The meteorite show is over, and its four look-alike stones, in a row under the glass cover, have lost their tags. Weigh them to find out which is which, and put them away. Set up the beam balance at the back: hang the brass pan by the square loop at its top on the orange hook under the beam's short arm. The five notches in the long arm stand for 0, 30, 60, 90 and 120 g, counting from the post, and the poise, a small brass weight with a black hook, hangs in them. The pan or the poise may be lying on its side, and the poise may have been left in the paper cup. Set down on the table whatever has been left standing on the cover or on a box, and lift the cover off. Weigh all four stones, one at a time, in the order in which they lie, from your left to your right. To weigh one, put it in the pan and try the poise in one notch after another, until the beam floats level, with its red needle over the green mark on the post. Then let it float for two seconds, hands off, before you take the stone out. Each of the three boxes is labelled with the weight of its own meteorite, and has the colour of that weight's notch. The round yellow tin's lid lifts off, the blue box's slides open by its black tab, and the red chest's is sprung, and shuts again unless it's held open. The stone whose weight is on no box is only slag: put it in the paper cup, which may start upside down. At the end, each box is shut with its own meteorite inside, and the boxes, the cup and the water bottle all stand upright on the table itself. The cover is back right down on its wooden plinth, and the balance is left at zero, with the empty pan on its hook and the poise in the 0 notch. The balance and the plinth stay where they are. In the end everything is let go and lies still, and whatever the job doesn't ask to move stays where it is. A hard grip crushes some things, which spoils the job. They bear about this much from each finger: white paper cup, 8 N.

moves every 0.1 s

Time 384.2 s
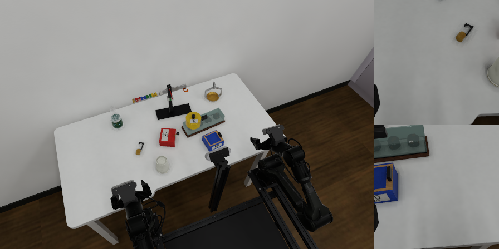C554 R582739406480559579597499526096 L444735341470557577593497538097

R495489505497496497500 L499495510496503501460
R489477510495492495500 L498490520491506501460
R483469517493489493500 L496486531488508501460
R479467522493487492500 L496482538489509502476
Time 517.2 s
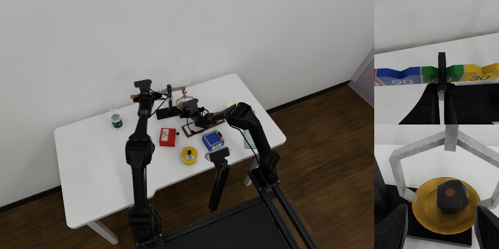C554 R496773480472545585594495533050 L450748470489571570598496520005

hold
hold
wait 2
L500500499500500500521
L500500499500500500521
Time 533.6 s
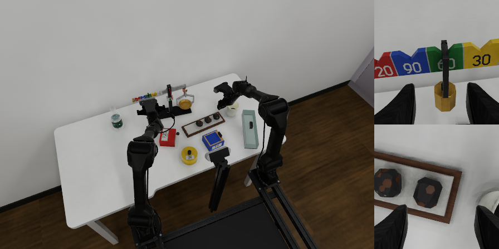C554 R544765471478593530579499562050 L451755468477528593597499524039

R466490493509499510500
R463491491510500511500
R457492488511500513500
R467491492509500510500
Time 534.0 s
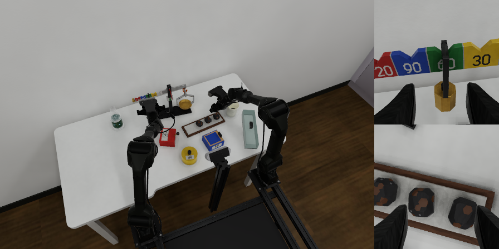C554 R533765467469587537578502562050 L451755468477528593597499524039

R468492491509502511500
R465493489511503512500
R461495486512504513500
R461497483513506514500
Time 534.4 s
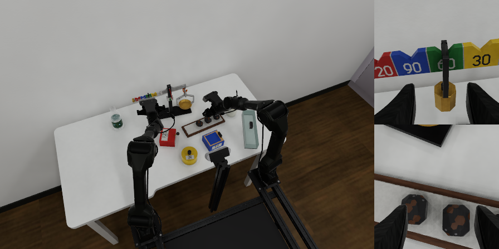C554 R523767462461580546579504561050 L451755468477528593597499524039

R463499481514508515500
R471498485512508513500
R477501484514509513500
R481506482515510513500
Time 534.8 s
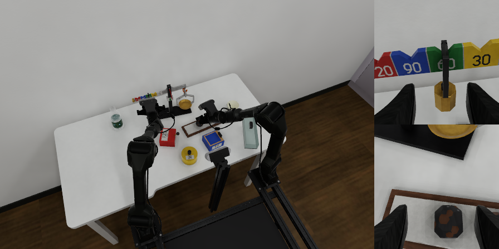C554 R515769455457567560584506554050 L451755468477528593597499524039

R486506486512507510500
R496509491512508506500
R503510495511508503500
R507512496511509501500
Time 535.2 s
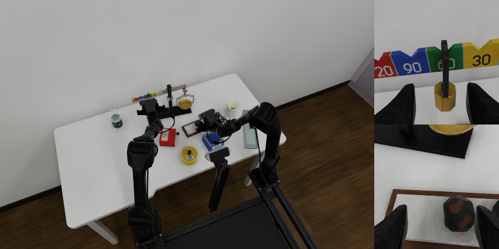C554 R515773451460557571588504547050 L451755468477528593597499524039

R505509496509507500500
R503507499507505500500
R503505501505503499500
R502505502504502499500
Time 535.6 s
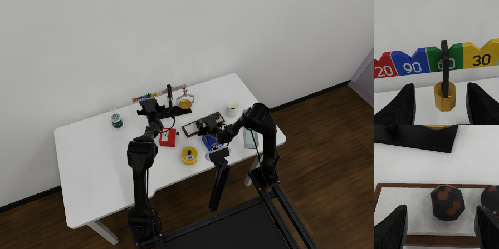C554 R518777451466553577591499541050 L451755468477528593597499524039

R502504501503501499500
R501505501503501499500
R501505500503501499500
R501504500503501499500
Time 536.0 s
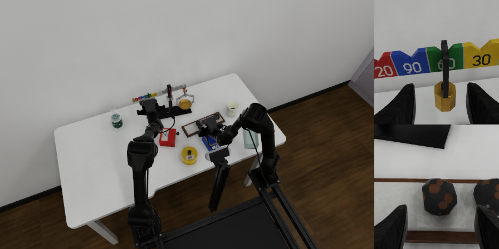C554 R519779451468552579592496540050 L451755468477528593597499524039

hold
R497499500
R496498500
R495498500
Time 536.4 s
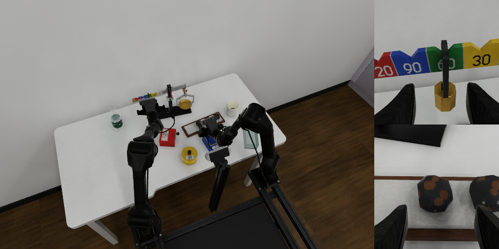C554 R520780451469552580592495539050 L451755468477528593597499524039

R495498500
R495498500
R496498500
R497498501
R497498501
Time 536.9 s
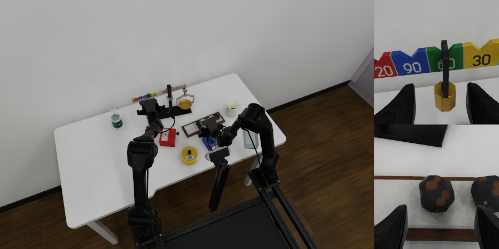C554 R520780451469551580592495539050 L451755468477528593597499524039

R497498501
R498498500
hold
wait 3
R495505507
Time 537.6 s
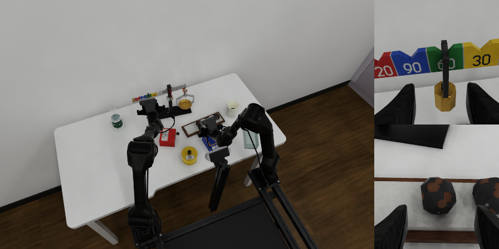C554 R519779451469551580592495539050 L451755468477528593597499524039

R492509513
R491510515
R494510515
R496509513
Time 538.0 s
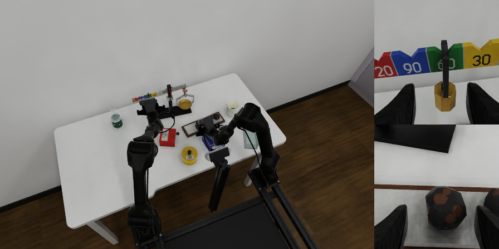C554 R515782455468550580591494540050 L451755468477528593597499524039

R497509511
R497508509
R498508508
R498508508
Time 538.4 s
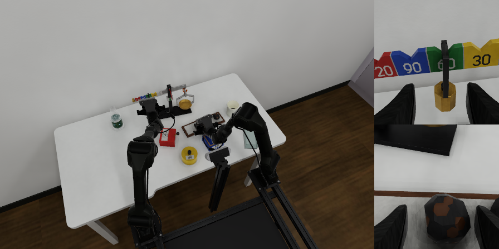C554 R514784458468550580591494540050 L451755468477528593597499524039

R499508508
R499507507
R500506504
R501505502
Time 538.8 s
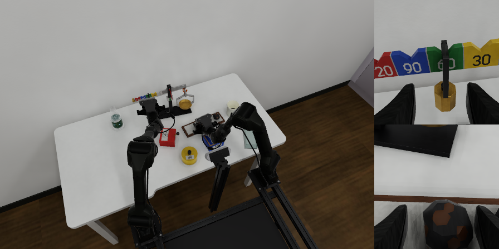C554 R513785460468550580591494540050 L451755468477528593597499524039

R502504501
R502503500
R502503500
R502503500
R502502501500501500472
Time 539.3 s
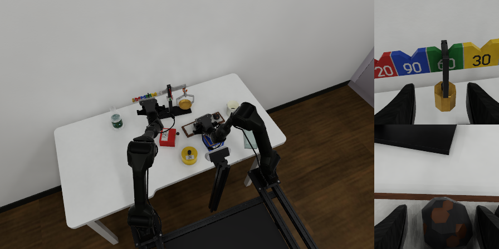C554 R513786460468551580592495540044 L451755468477528593597499524039

R501501501500500500472
R500500500500500500484
R500499500500500500489
R500499500500500500489
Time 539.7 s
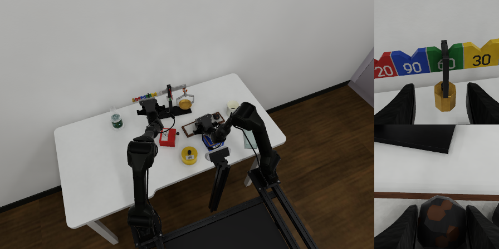C554 R514786460468551580592495540034 L451755468477528593597499524039

R500500500500500500489
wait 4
R500487500
R500475500
R491461510503503503490
R482451520507505505490
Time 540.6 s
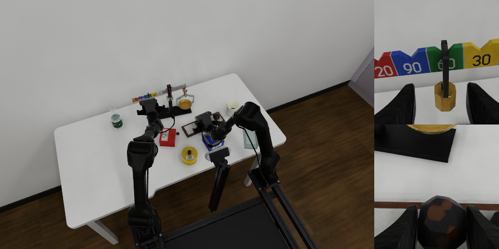C554 R513780461469551580592495539034 L451755468477528593597499524039

R474455527508508504490
R470462527507509503490
R471470525505510501490
R474486528502510499490
